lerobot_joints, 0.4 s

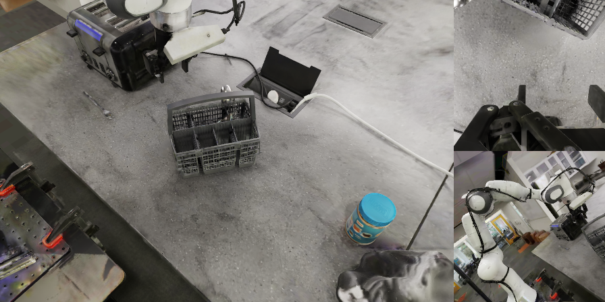R joints -16 16 4 -115 10 131 -95, 593 -88 196, 3 16 -99, -97 25 1, 69. Camera 153 -614 750, 47 38 -80, 62 -78 0
{"j1.pos": -15.6, "j2.pos": 16.2, "j3.pos": 4.3, "j4.pos": -114.8, "j5.pos": 10.0, "j6.pos": 130.6, "j7.pos": -95.0, "grip.pos": 78}

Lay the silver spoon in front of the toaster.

{"j1.pos": -14.5, "j2.pos": 24.3, "j3.pos": 0.9, "j4.pos": -100.9, "j5.pos": 2.5, "j6.pos": 123.2, "j7.pos": -89.7, "grip.pos": 77}
